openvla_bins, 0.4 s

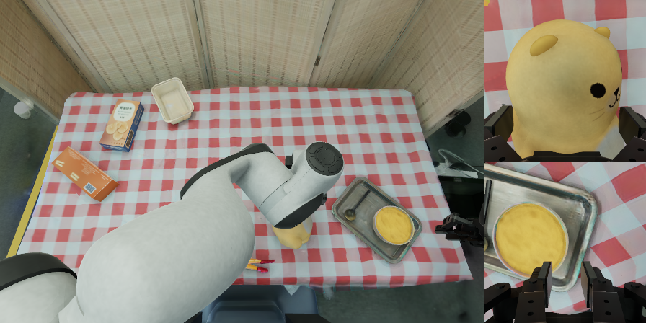R 525 182 665, -15 29 94, 86 51 -2, 25. L 151 119 760, 2 38 92, 100 7 -5, 85. Camera 864, -2 -38 -92

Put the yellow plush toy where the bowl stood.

128 128 128 128 128 128 76 128 115 95 128 128 128 255
